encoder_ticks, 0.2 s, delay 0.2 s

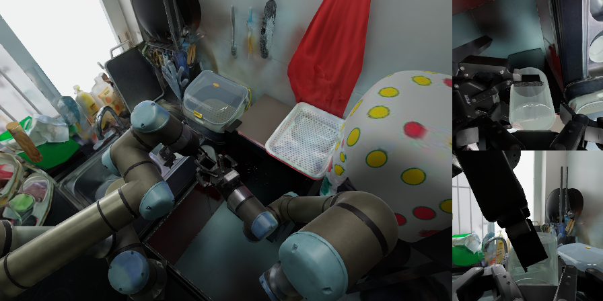R joints 118 -91 153 -242 -85 181, 317 43 509, 84 54 -1, 54 -84 0, 66. L joints 30 -119 115 -111 -89 -2, 311 38 535, 23 -35 -91, 84 54 0, 87. Camera -156 -14 1229, 57 -2 -82, -7 -100 -3
3391,1015,3787,-707,1081,4103,66,2390,690,3351,789,1030,2024,87

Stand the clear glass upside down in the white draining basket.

3391,1015,3787,-707,1081,4103,26,2390,688,3360,782,1031,2024,29
